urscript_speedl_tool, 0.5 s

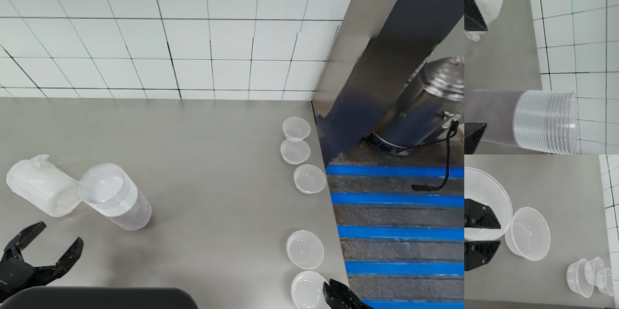R 263 728 41, -40 54 74, 92 21 34, 17. L -419 623 171, 33 25 91, 94 2 -34, 108. Camera 793, 0 85 52, 100 0 0

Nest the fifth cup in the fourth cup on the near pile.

speedl(in_tool([0.055, 0.012, 0.000, 0.01, 0.01, 0.01]), a=5) # right
rq_move(213) # right
speedl(in_tool([0.000, 0.000, 0.000, 0.00, 0.00, 0.00]), a=5) # left
rq_move(0) # left
